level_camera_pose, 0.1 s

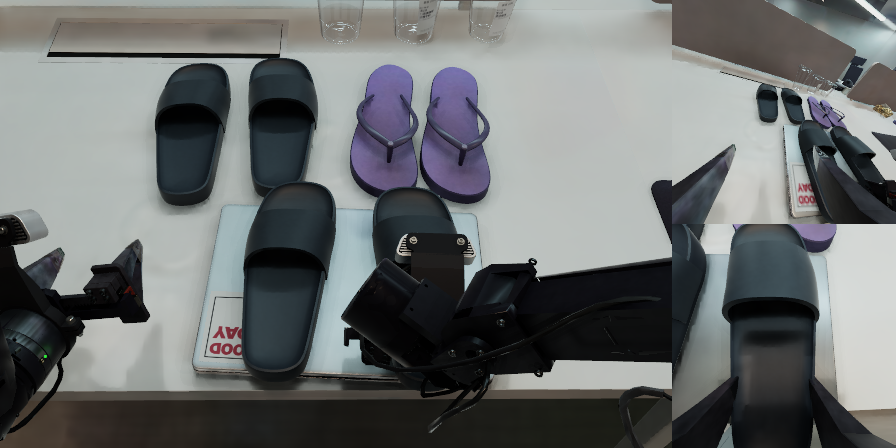R 101 633 352, 3 81 58, 100 0 -4, 71. L -222 510 358, 20 24 95, 94 -33 -11, 88. Camera 674, 1 79 62, 100 -1 0
R525658338503581558600500496071 L445627340520524595594467489088

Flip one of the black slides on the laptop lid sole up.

R525653337500582557600503496030 L453625339530526592586452486088
